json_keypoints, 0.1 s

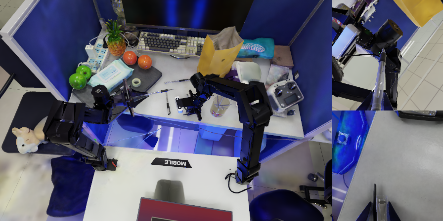R 295 -69 13, -12 31 -94, 95 31 -2, 13. L 275 135 178, 33 -94 0, 62 22 76, 8. Camera -176 14 894, 47 3 -88, 9 -100 1
{"right": {"points": [310.2, -106.3, 126.2, 279.4, -73.8, 13.6, 311.1, -63.5, 12.9]}, "left": {"points": [234.6, 247.8, 178.3, 283.4, 137.8, 188.7, 266.1, 131.6, 167.4]}}

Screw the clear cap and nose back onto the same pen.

{"right": {"points": [310.0, -111.6, 145.2, 287.8, -76.2, 32.2, 306.8, -70.0, 32.2]}, "left": {"points": [234.6, 247.8, 178.0, 280.9, 136.9, 185.4, 268.5, 132.6, 170.3]}}
